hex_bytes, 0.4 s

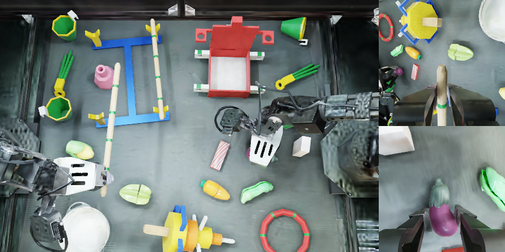R 192 883 162, 1 98 -20, -37 -18 -91, 33. L -167 703 76, 48 88 -3, -88 48 5, 9. Camera 908, 0 97 26, 100 0 0

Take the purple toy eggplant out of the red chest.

7FE8008038057EE80D396800800800800800800FFF
